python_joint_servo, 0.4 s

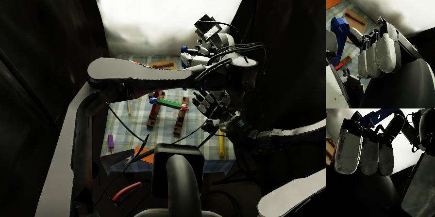R joints -57 -62 49 11 64 75, 378 -92 249, 49 9 87, -69 -57 45, 26, tips 45 98 67, 46 46 72, 24 75 6, 38 73 -9, 50 73 -26. L joints -4 -117 76 59 88 66, 459 -35 282, 15 70 -70, 84 -46 -28, 18, tips 38 -94 71, 39 -49 73, 23 -73 11, 38 -73 -4, 48 -73 -18. Camera -12 25 755, 50 1 -86, 3 -100 1
right.servo_j([-0.989, -1.079, 0.862, 0.193, 1.113, 1.310])
right.gripper.move(0.026)
right.move_thumb(0.045, 0.098, 0.067)
right.move_index(0.046, 0.046, 0.072)
right.move_middle(0.024, 0.075, 0.006)
right.move_ring(0.038, 0.073, -0.009)
right.move_little(0.050, 0.073, -0.026)
left.servo_j([-0.074, -2.041, 1.322, 1.021, 1.540, 1.151])
left.gripper.move(0.018)
left.move_thumb(0.038, -0.094, 0.071)
left.move_index(0.039, -0.049, 0.073)
left.move_middle(0.023, -0.073, 0.011)
left.move_ring(0.038, -0.073, -0.004)
left.move_little(0.048, -0.073, -0.018)

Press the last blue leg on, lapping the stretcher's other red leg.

right.servo_j([-0.992, -1.046, 0.644, 0.343, 1.091, 1.393])
right.gripper.move(0.031)
right.move_index(0.046, 0.047, 0.072)
left.servo_j([-0.078, -2.046, 1.341, 1.023, 1.535, 1.142])
left.gripper.move(0.000)
